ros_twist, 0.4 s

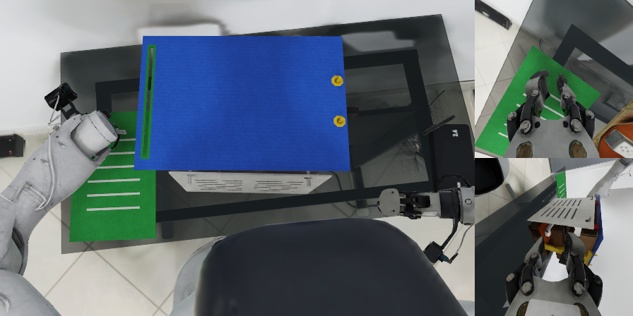R 213 -302 224, 12 91 -39, 18 37 91, 39. L 547 387 67, 48 25 -84, 52 -85 5, 15. Camera 185 28 1056, 20 -2 -98, -11 -99 0

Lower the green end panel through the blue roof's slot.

right_twist: {linear: {x: 0.000, y: 0.000, z: 0.000}, angular: {x: 0.00, y: 0.00, z: 0.00}}
right_gripper: {position: 0.040}
left_twist: {linear: {x: 0.042, y: 0.027, z: -0.029}, angular: {x: 0.29, y: 0.24, z: 0.10}}
left_gripper: {position: 0.016}
